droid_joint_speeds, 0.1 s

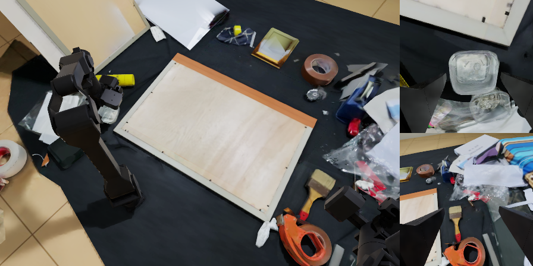R joints 0 70 74 -43 0 0, 355 -230 289, 78 0 -62, 1 -100 0, 86. L joints 67 106 72 -57 0 127, 126 530 37, -1 -2 -100, -86 -50 2, 86. Camera 50 -28 822, 29 30 -91, 72 -70 0

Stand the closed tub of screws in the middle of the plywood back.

[0.00, 0.00, 0.00, 0.00, 0.00, 0.00, 0.00, -0.01, 0.04, -0.11, 0.15, 0.00, -0.01, 0.00]
